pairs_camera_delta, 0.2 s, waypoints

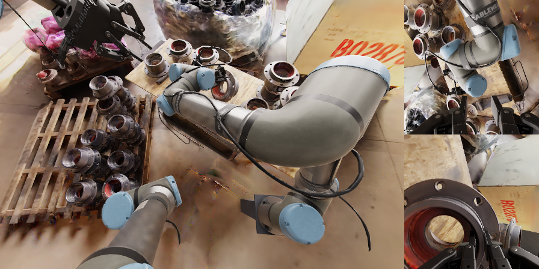R 123 -303 764, 74 -21 64, 42 -59 -69, 15. L -164 -231 393, 45 9 89, -73 62 31, 38. Camera 762, -3 -38 -92

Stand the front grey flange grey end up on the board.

R: position x=+9 y=-5 z=+7 rotation rx=+0.4 ry=+0.2 rz=-0.3 grip=-14 | L: position x=+0 y=+0 z=+0 grip=-1
